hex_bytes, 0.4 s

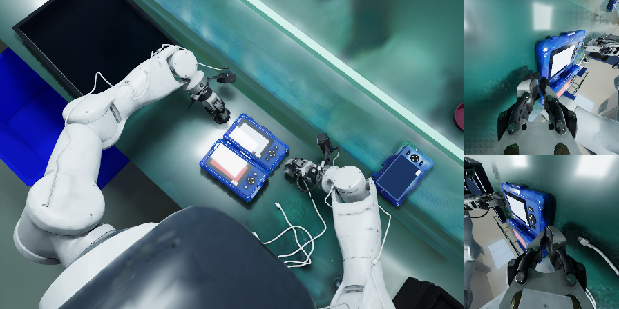R 185 978 211, -56 71 43, 56 71 -44, 0. L -22 979 369, 56 70 -44, 56 -71 -43, 0. Camera 1020, 0 97 24, 100 0 0

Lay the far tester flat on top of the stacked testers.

7F98668E98007FB802FFF7F57938F6808806804FFF
